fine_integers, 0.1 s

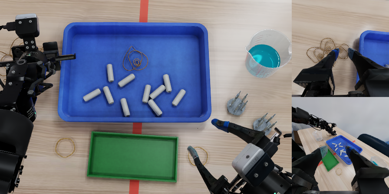R 213 -120 247, 64 75 -18, 77 -64 9, 51. L 442 225 39, 65 12 -75, 18 -98 -1, 25. Camera 53 -39 900, 32 2 -95, 7 -100 0
21348,-12031,24740,-18646,-9620,-16276,5089,44180,22465,3872,-28624,-2544,-10849,2515

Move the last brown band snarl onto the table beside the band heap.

21348,-12031,24740,-18645,-9620,-16276,4609,44180,22465,3872,-28624,-2544,-10849,2592
